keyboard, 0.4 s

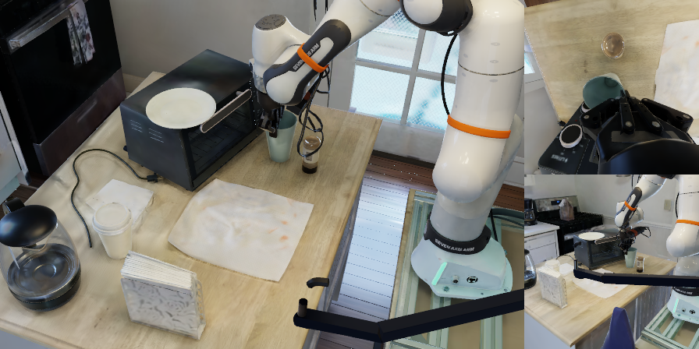R 36 923 1209, 5 99 13, -41 14 -90, 4. Camera 1038, 0 66 75, 100 -1 0

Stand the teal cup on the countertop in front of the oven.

> z21
